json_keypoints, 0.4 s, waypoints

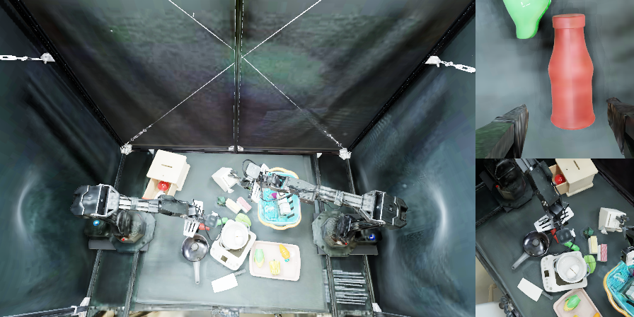R 147 -23 263, 25 76 -59, -95 32 1, 0. L 26 159 58, -3 -17 -98, -98 20 0, 44. Camera -223 -1 1229, 45 -1 -89, 2 -100 2
{"right": {"points": [117.0, -115.2, 334.1, 156.6, -26.6, 262.7, 137.6, -20.3, 262.9]}, "left": {"points": [30.0, 180.0, 176.4, -5.2, 165.8, 58.2, 57.1, 152.8, 58.4]}}

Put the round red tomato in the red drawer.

{"right": {"points": [117.0, -115.1, 334.1, 156.8, -26.7, 262.6, 137.3, -20.2, 262.8]}, "left": {"points": [24.0, 173.9, 128.7, -11.3, 156.4, 11.1, 50.8, 144.3, 11.2]}}
